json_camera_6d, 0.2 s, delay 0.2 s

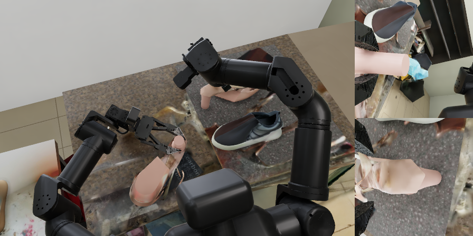R 173 -142 1134, 43 27 86, -49 -73 47, 77. L 14 94 1010, 91 40 8, -37 88 -29, 39. Camera 1017, 0 -55 -84
{"right": {"position": [0.173, -0.142, 1.134], "rotation": [-0.760, 0.625, 0.181, -0.492, -0.734, 0.469], "gripper": 0.077}, "left": {"position": [0.014, 0.094, 1.010], "rotation": [0.188, -0.235, -0.954, -0.367, 0.884, -0.290], "gripper": 0.039}}

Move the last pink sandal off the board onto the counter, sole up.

{"right": {"position": [0.198, -0.125, 1.181], "rotation": [-0.752, 0.632, 0.188, -0.492, -0.727, 0.478], "gripper": 0.077}, "left": {"position": [0.014, 0.087, 1.040], "rotation": [0.218, -0.261, -0.940, -0.362, 0.873, -0.326], "gripper": 0.000}}
